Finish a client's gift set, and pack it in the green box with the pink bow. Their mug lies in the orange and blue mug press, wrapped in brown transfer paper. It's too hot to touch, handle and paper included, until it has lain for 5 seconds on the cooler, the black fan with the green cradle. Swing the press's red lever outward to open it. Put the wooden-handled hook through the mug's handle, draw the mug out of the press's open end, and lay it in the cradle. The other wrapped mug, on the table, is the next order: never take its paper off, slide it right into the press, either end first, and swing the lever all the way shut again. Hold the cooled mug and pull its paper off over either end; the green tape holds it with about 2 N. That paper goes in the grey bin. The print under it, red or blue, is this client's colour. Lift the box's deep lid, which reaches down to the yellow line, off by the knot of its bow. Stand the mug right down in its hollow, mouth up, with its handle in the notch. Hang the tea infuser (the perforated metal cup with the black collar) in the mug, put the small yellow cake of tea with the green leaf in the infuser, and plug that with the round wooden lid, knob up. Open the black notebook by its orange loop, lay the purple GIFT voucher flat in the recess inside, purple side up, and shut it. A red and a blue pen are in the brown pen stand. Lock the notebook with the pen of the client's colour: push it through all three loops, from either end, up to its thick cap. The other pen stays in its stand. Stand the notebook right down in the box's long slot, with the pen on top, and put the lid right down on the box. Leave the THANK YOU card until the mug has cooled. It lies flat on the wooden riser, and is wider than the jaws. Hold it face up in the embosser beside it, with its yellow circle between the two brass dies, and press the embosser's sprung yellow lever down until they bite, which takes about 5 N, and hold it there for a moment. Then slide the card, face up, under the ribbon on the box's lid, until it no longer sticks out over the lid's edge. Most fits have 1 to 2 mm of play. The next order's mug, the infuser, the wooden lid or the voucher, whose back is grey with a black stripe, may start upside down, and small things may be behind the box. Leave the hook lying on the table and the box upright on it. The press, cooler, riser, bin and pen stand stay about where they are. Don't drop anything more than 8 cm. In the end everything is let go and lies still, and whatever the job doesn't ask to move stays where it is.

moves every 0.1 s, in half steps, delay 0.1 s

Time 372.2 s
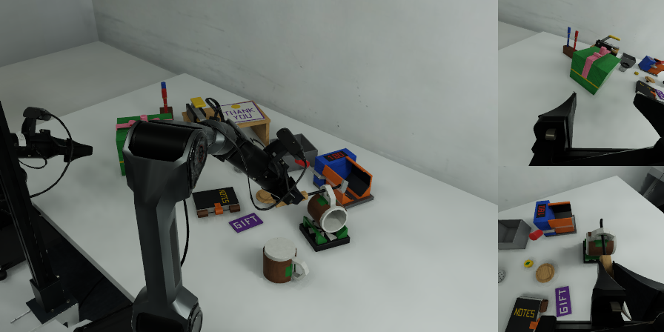C532 R524650460562575524535501406018 L392653514564542564576478439100

R501490499
R501490499
R503492500
R500496500
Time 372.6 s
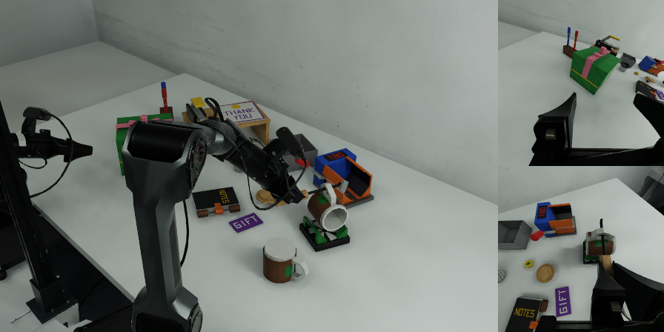C532 R524649460563574525536501407018 L392653514564542564576478439100

hold
hold
hold
hold
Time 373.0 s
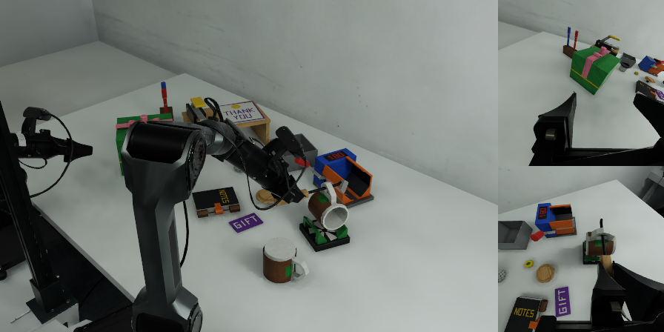C532 R524649460563573525536501407018 L392653514564542564576478439100

R501514501500500503490
R503528503
R503536503499500507490
R501538504497500508490
R503534503494500511490
R503532500491500514490
